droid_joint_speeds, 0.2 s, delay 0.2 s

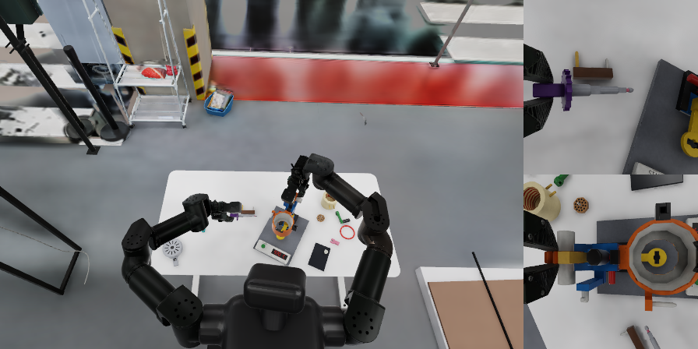R joints -97 -27 95 -69 7 -21 83, 574 -129 239, 12 -6 -99, 46 89 0, 15. L joints -79 52 -96 -99 24 32 -35, 534 172 85, 29 -35 -89, -95 -3 -30, 16. Camera -109 45 1399, 56 -1 -83, 2 -100 2

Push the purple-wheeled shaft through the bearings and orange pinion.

[0.00, 0.00, 0.00, 0.00, 0.00, 0.00, 0.00, 1.00, 0.04, -0.02, 0.03, 0.07, -0.16, -0.33, 0.17, 1.00]
